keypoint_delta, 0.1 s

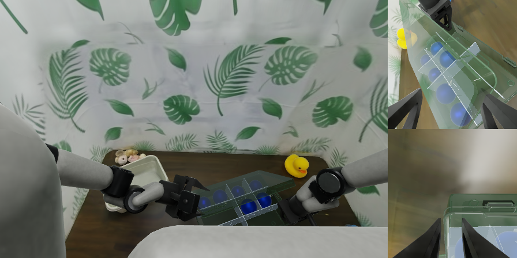R 310 655 247, -3 100 8, -95 0 -32, 23. L 27 527 239, 85 52 4, -26 48 -84, 61. Base. Camera 708, 0 71 71, 100 0 0

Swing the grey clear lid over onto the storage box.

R505483500506499500497500498 L503503492498504497504495501
